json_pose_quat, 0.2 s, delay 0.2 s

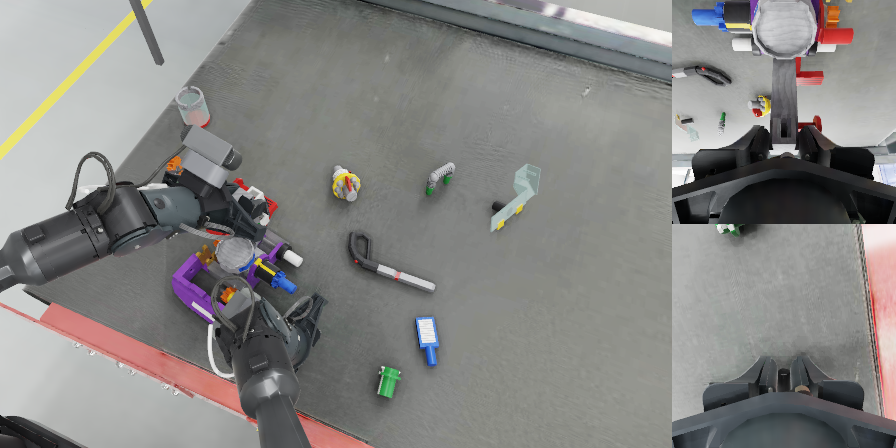R 295 -77 30, 23 -9 -97, -93 26 -25, 11. L 437 62 171, 68 -18 -72, 24 97 -1, 26. Camera 131 -195 760, 46 17 -87, 35 -94 0
{"right": {"position": [0.295, -0.077, 0.030], "rotation": [0.064, -0.597, 0.792, -0.108], "gripper": 0.011}, "left": {"position": [0.437, 0.062, 0.171], "rotation": [0.374, 0.111, 0.920, -0.051], "gripper": 0.026}}

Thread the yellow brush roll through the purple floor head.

{"right": {"position": [0.298, -0.065, 0.035], "rotation": [0.070, -0.596, 0.793, -0.105], "gripper": 0.000}, "left": {"position": [0.437, 0.062, 0.170], "gripper": 0.000}}
